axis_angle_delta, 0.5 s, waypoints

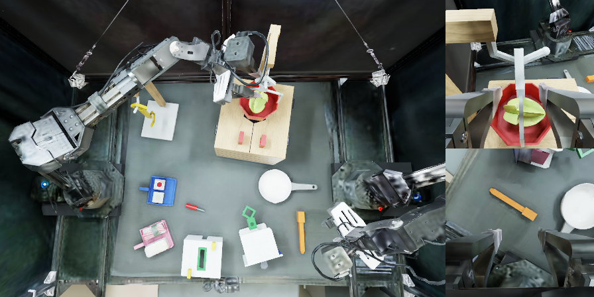R -114 -280 212, -14 22 -97, 85 53 -1, 42. L 253 -77 333, -14 -85 -51, -98 18 -3, 41. Camera -1 1 881, 17 2 -98, 0 -100 -2

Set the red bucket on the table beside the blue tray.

right position: 0.0 0.0 0.0; gripper: 4.2
left position: 0.0 -1.0 0.8; rotation: -0.81 -0.55 0.20 2.0; gripper: 4.0
